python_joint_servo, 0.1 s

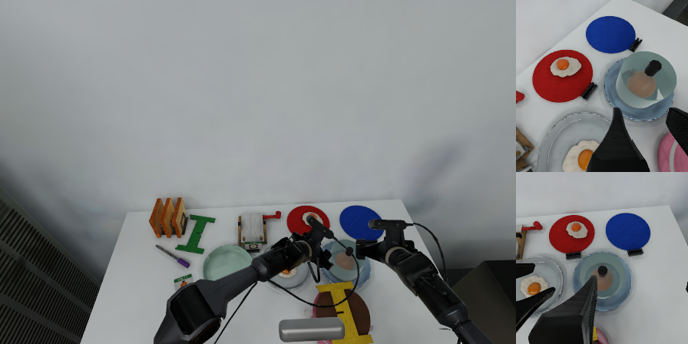R joints 14 58 -49 -22 44 30, 288 -284 248, 68 -9 -73, -11 -99 2, 97. L joints -54 111 -89 5 26 -5, 325 -136 179, 43 -55 -72, -79 -61 -1, 51. Camera -101 59 959, 70 -2 -71, -5 -100 -2
right.servo_j([0.249, 1.015, -0.852, -0.386, 0.776, 0.529])
right.gripper.move(0.097)
left.servo_j([-0.942, 1.931, -1.545, 0.082, 0.461, -0.096])
left.gripper.move(0.051)

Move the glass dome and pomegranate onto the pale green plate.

right.servo_j([0.043, 0.959, -0.843, -0.165, 0.755, 0.213])
right.gripper.move(0.098)
left.servo_j([-0.962, 2.032, -1.694, 0.008, 0.500, 0.002])
left.gripper.move(0.050)
